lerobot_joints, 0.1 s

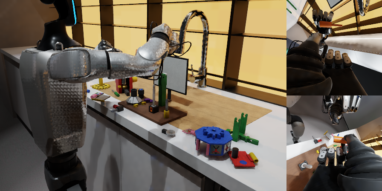R joints -84 -33 40 34 44 62 57, 330 37 216, -51 86 -2, -58 -33 75, 14, tips -4 -81 140, -3 -111 141, 3 -82 91, 19 -84 92, 32 -91 85. L joints -5 50 -11 -30 74 -7 41, 267 57 225, 72 -67 -15, -14 -36 92, 30, tips -3 81 138, -2 125 140, 6 89 85, 19 95 84, 32 100 78. Camera -221 -670 378, 60 73 -33, 77 -64 0
{"right_j1.pos": -84.5, "right_j2.pos": -33.0, "right_j3.pos": 40.4, "right_j4.pos": 33.8, "right_j5.pos": 43.7, "right_j6.pos": 62.0, "right_j7.pos": 57.2, "right_grip.pos": 18, "right_thumb_x.pos": -4.0, "right_thumb_y.pos": -80.8, "right_thumb_z.pos": 140.1, "right_index_x.pos": -3.2, "right_index_y.pos": -111.0, "right_index_z.pos": 140.9, "right_middle_x.pos": 3.4, "right_middle_y.pos": -82.2, "right_middle_z.pos": 91.1, "right_ring_x.pos": 18.7, "right_ring_y.pos": -84.1, "right_ring_z.pos": 91.9, "right_little_x.pos": 32.0, "right_little_y.pos": -91.0, "right_little_z.pos": 84.5, "left_j1.pos": -5.3, "left_j2.pos": 50.5, "left_j3.pos": -11.2, "left_j4.pos": -29.7, "left_j5.pos": 73.5, "left_j6.pos": -6.9, "left_j7.pos": 41.0, "left_grip.pos": 37, "left_thumb_x.pos": -3.1, "left_thumb_y.pos": 80.6, "left_thumb_z.pos": 138.3, "left_index_x.pos": -2.5, "left_index_y.pos": 125.0, "left_index_z.pos": 140.3, "left_middle_x.pos": 5.9, "left_middle_y.pos": 88.7, "left_middle_z.pos": 85.2, "left_ring_x.pos": 18.9, "left_ring_y.pos": 95.2, "left_ring_z.pos": 84.4, "left_little_x.pos": 32.3, "left_little_y.pos": 100.0, "left_little_z.pos": 78.3}

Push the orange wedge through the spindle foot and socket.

{"right_j1.pos": -81.6, "right_j2.pos": -30.4, "right_j3.pos": 35.2, "right_j4.pos": 38.0, "right_j5.pos": 49.0, "right_j6.pos": 62.7, "right_j7.pos": 58.5, "right_grip.pos": 0, "right_thumb_x.pos": -4.0, "right_thumb_y.pos": -80.8, "right_thumb_z.pos": 140.1, "right_index_x.pos": -3.2, "right_index_y.pos": -111.0, "right_index_z.pos": 140.9, "right_middle_x.pos": 3.4, "right_middle_y.pos": -82.2, "right_middle_z.pos": 91.1, "right_ring_x.pos": 18.7, "right_ring_y.pos": -84.1, "right_ring_z.pos": 91.9, "right_little_x.pos": 32.0, "right_little_y.pos": -91.0, "right_little_z.pos": 84.5, "left_j1.pos": -7.3, "left_j2.pos": 53.5, "left_j3.pos": -10.4, "left_j4.pos": -29.5, "left_j5.pos": 81.2, "left_j6.pos": -6.6, "left_j7.pos": 42.0, "left_grip.pos": 34, "left_thumb_x.pos": -3.1, "left_thumb_y.pos": 80.6, "left_thumb_z.pos": 138.3, "left_index_x.pos": -2.5, "left_index_y.pos": 125.0, "left_index_z.pos": 140.3, "left_middle_x.pos": 5.9, "left_middle_y.pos": 88.7, "left_middle_z.pos": 85.2, "left_ring_x.pos": 18.9, "left_ring_y.pos": 95.2, "left_ring_z.pos": 84.4, "left_little_x.pos": 32.3, "left_little_y.pos": 100.0, "left_little_z.pos": 78.3}
